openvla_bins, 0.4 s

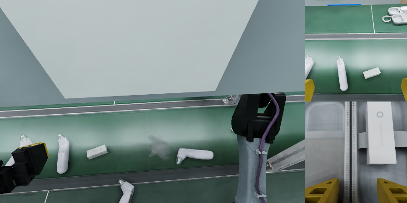R 277 -109 800, -17 6 98, 96 -21 18, 39. L -298 103 314, -8 -29 95, 100 -6 6, 93. Camera 632, 0 -64 -77

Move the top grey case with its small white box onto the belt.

129 128 128 128 128 128 103 128 128 128 128 128 128 255
